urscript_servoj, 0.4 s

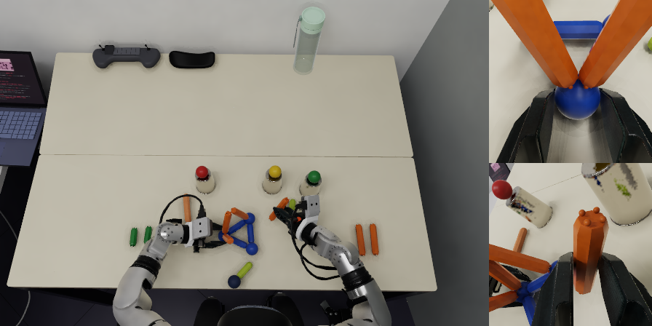R joints -29 -45 21 -5 91 35 -5, 336 -92 73, 69 61 -40, 29 -73 -62, 18. L joints -38 51 -49 28 -37 -15 -62, 284 62 20, 5 -87 -48, -100 -5 -1, 34. Camera 39 2 1020, 42 -1 -91, -4 -100 -1
servoj([-0.4981, -0.7867, 0.3720, -0.0884, 1.5929, 0.6183, -0.0831]) # right
rq_move(200) # right
servoj([-0.6655, 0.8984, -0.8577, 0.4868, -0.6395, -0.2535, -1.0834]) # left
rq_move(150) # left

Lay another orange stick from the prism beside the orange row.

servoj([-0.3639, -1.1390, 0.2517, -0.1724, 1.7044, 0.7664, -0.2416]) # right
rq_move(211) # right
rq_move(255) # left
